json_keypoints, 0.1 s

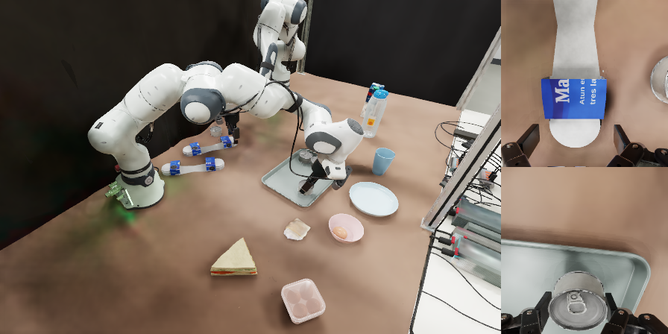R 526 -122 43, -35 -2 -93, 1 -100 2, 64. L 40 -8 27, -1 0 -100, -85 53 1, 87. Camera 807 -897 801, -46 62 -64, 81 59 0
{"right": {"points": [568.5, -119.5, 155.7, 525.3, -79.9, 42.8, 526.5, -164.2, 44.2]}, "left": {"points": [41.5, -8.2, 147.0, -5.2, 20.5, 27.6, 85.7, -36.1, 26.5]}}

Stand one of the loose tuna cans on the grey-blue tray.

{"right": {"points": [573.7, -114.9, 139.1, 532.2, -94.1, 26.3, 532.9, -138.1, 26.5]}, "left": {"points": [39.5, -13.2, 138.7, -6.8, 15.5, 19.2, 84.2, -40.7, 18.3]}}
